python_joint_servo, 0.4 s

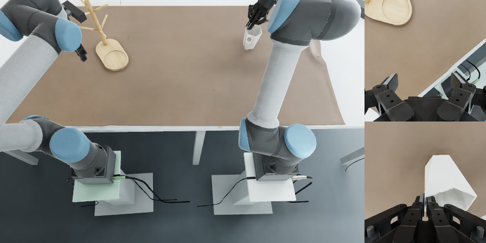R joints -194 -54 75 -85 -69 41, 641 -336 131, -30 45 -84, -86 -51 3, 3. L joints -205 -117 116 -90 -91 19, 328 398 315, 0 -2 -100, -68 -73 2, 85. Camera -298 10 1035, 42 0 -91, -2 -100 0
right.servo_j([-3.387, -0.951, 1.316, -1.491, -1.198, 0.709])
right.gripper.move(0.003)
left.servo_j([-3.569, -2.042, 2.030, -1.569, -1.588, 0.324])
left.gripper.move(0.085)

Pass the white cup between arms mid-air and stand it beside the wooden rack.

right.servo_j([-3.210, -1.093, 1.471, -1.646, -1.141, 1.007])
right.gripper.move(0.000)
